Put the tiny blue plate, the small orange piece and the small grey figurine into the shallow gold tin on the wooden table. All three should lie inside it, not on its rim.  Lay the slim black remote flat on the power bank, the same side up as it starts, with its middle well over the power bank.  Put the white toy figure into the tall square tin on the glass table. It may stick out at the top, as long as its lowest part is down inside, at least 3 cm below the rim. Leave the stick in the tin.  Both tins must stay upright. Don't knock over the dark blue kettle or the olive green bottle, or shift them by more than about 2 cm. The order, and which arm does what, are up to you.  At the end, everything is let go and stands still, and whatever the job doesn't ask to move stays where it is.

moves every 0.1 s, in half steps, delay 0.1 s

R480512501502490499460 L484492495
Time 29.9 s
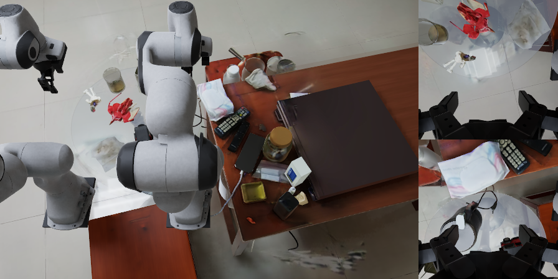C564 R480742427501600501500501400085e478658308 L358743425498600501499501400085e359659306

R463526503502480499460 L468484490
R445538507504474498460 L454476486
R443540512504472498469 L456476485
R440538516504472498478 L459478487
R440538516504472498488 L459478486
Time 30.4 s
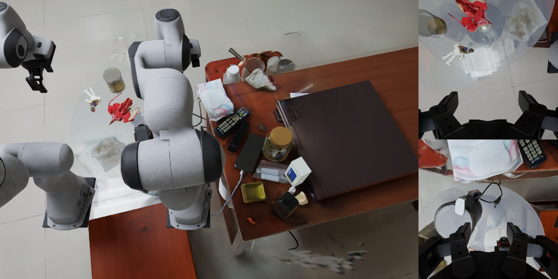C564 R469749429502600504521503402047e480657311 L350739423498600501499501400085e360661303

R440534516504470498500 L457476487
R440534516504470498500 L458476484
R440532516504472498500 L459478486
R440534516504472498500 L459478486
R439532514504470498500 L457478487
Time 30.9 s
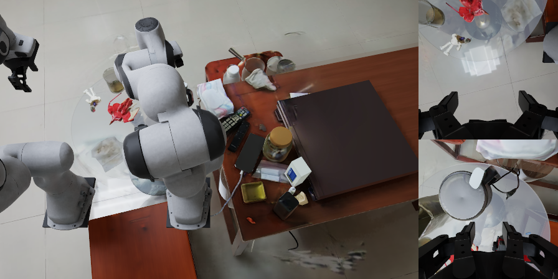C564 R454758432503600508546506411039e481654319 L339733419498600501499501400085e360662301

R438530515505470497500 L457478487
R438530515505470497500 L459480487
R438530515504470495500 L464480487
R438530515504472495500 L479488491
R438528515505472497500 L493496495
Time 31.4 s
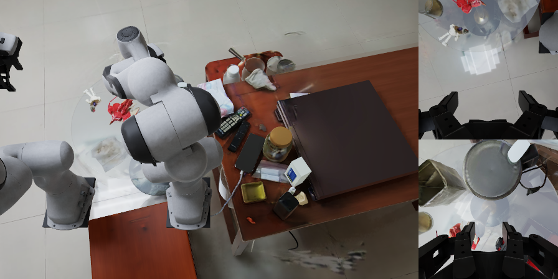C564 R438766435503599513569507428039e479652330 L330728417498600501499501400085e361663300

R438526510505470497500
R438526510505472497500
R435526509505472497500
R435528509505472497500
R437528509505472497500
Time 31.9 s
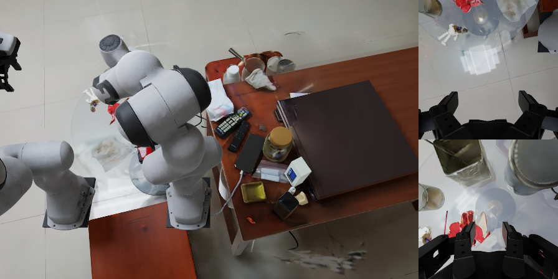C564 R422772438501598518586508449039e474651341 L329728416498600501499501400085e361663300

R436528507504472495500
R436528507504474495500
R435526505507474496500
R435526505507474496500
R437528501505476497500
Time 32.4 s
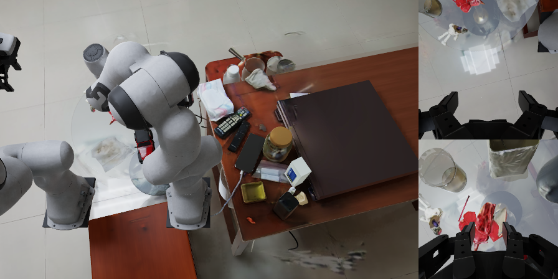C564 R405779439499597523596507474039e468652353 L329728416498600501499501400085e361663300

R436528502505476497500
R436528502505476497500
R436530498505476497500
R434530499505478497500
R436532500507478496500
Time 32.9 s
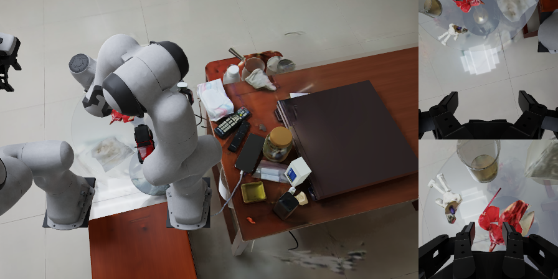C564 R389786438496596527600505496039e461655365 L329728416498600501499501400085e361663300

R436532500507478496500
R438536499505480497500
R443536499505482497500
R466524500504490498500
R475522500504492498500
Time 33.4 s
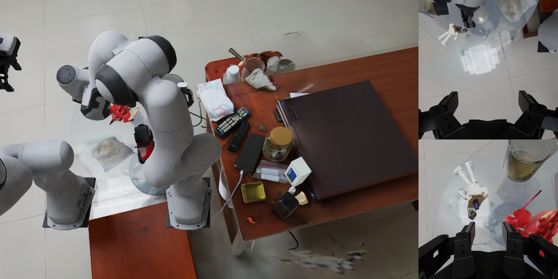C564 R374794437493595531599502515039e454661375 L329728416498600501499501400085e361663300

R478524500504490498500
R470530498502490499500
R475526500502494499500
R488516504503496501500
R493516499
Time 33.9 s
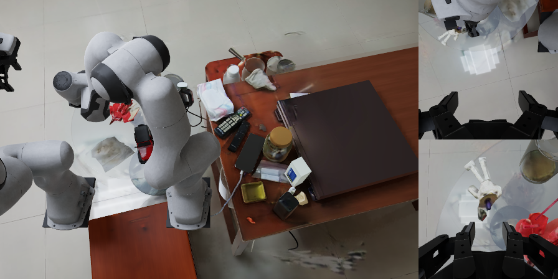C564 R368800437492594532598501522039e449665379 L329728416498600501499501400085e361663300

R493518499500496500500
R494518501
R492516502502496499500
R494516501
R494512501
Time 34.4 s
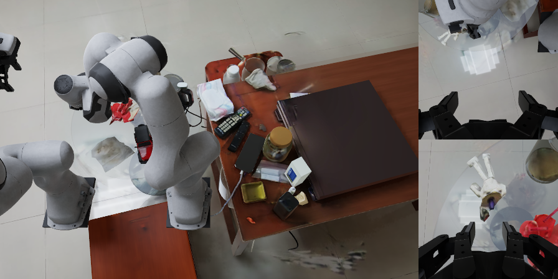C564 R367804437492594532597500525039e447667381 L329728416498600501499501400085e361663300

R496506502
hold
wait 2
R494514505
R490528512500502500500
R490534515
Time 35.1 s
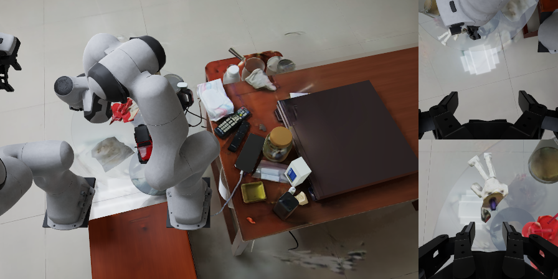C564 R366806437492594533597500525039e445669382 L329728416498600501499501400085e361663300

R490528512500502500500
R493516508
R494514505
R497516506
R497514506
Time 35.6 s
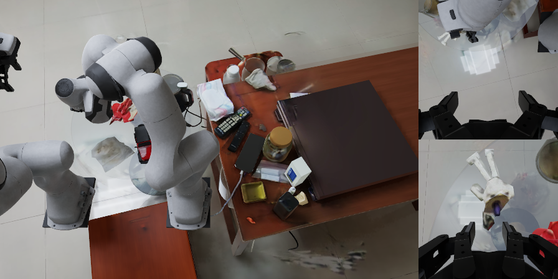C564 R365812440492594533597500523039e442673386 L329728416498600501499501400085e361663300

R498514505
R497514504
R497514504
R497508504
hold
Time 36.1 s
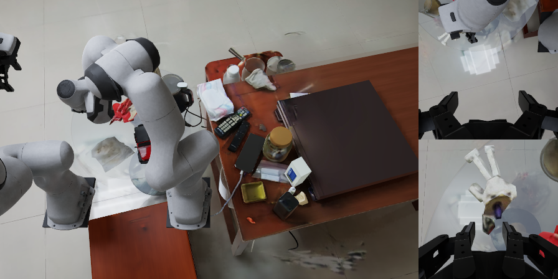C564 R364815441492594533597500523039e440676388 L329728416498600501499501400085e361663300

R500498500500502500460
R500500500500502500460
R500500500502500499464
R499500498500500500474
R499502498500500500481
